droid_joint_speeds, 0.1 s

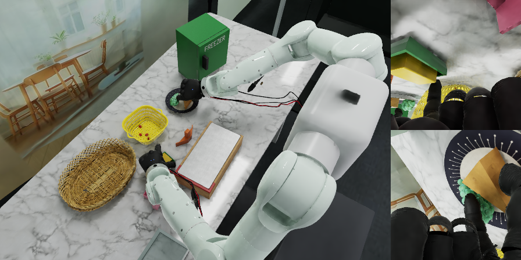R joints -35 -48 -5 -80 -61 20 15, 552 -190 42, 21 -15 -97, -92 -36 -14, 42, tips -4 -117 202, -3 -169 193, -9 -130 105, 7 -131 92, 23 -123 99. L joints 79 -56 -57 -80 58 -14 -7, 456 126 10, -9 -46 -88, 98 -20 0, 75, tips -55 100 207, -53 194 192, -21 130 100, -12 126 86, 11 123 92. Camera 24 545 1079, 32 -48 -82, -83 -55 0

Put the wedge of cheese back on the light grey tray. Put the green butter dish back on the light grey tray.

[-0.01, 0.00, 0.00, 0.02, -0.01, 0.00, -0.03, 0.88, 0.037, -0.031, -0.012, 0.024, 0.046, -0.016, 0.000, 0.000, 0.000, 0.000, 0.000, 0.000, 0.000, 0.000, 0.000, -0.02, -0.02, 0.02, 0.01, 0.01, 0.02, -0.06, 0.53, 0.101, 0.067, 0.015, 0.073, -0.081, 0.010, 0.000, 0.000, 0.000, 0.000, 0.000, 0.000, 0.000, 0.000, 0.000]
